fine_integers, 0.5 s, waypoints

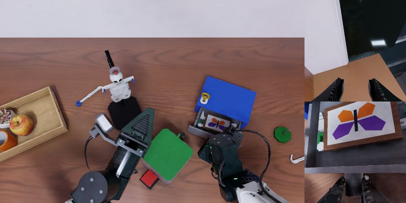R 302 -190 32, 68 0 -73, -37 -86 -35, 17. L 288 9 315, 84 -46 28, -33 -3 94, 22. Camera 74 -4 803, 44 1 -90, 0 -100 -1
30213,-19031,3183,-26539,7323,-10503,1716,28799,863,31490,12283,5823,10674,2185

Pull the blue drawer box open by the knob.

27559,-18180,3134,-26531,7250,-10715,174,28799,864,31490,12301,5816,10685,2154
